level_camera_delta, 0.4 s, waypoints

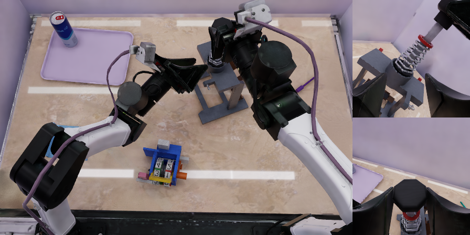R 94 558 445, -36 -1 93, 93 -1 36, 46. L 36 671 419, 69 -23 68, 45 -60 -66, 57. Camera 907, -2 93 37, 100 2 0

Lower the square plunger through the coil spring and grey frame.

R500503500500500500497 L500500500500500500499
